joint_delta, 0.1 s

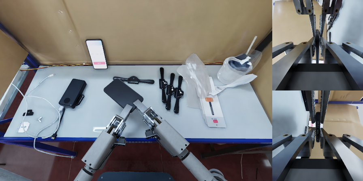R joints -87 86 41 -92 72 -26 -145, 431 -21 103, 76 65 -1, 0 1 100, 11. L joints 46 90 13 -86 57 85 -30, 413 18 103, 87 -49 0, 0 -1 -100, 11. Camera 232 -21 545, 51 2 -86, 1 -100 -2

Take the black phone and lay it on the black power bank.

R500500500500499500501489 L500500500499500500501489
